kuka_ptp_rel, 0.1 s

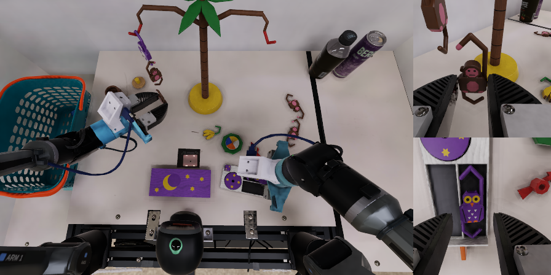R joints 26 79 -39 0 55 -51, 180 -193 43, -1 0 -100, 98 -18 -1, 45. L joints 0 108 -34 58 -61 -20, 386 115 93, 63 -73 -28, -76 -65 0, 30. Camera 140 -27 583, 28 1 -96, 1 -100 -1

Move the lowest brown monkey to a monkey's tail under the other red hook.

R: PTP_REL {A1 -0.31, A2 0.67, A3 0.36, A4 0.00, A5 -0.97, A6 -0.34}
R: GRIP(53.5)
L: GRIP(26.0)
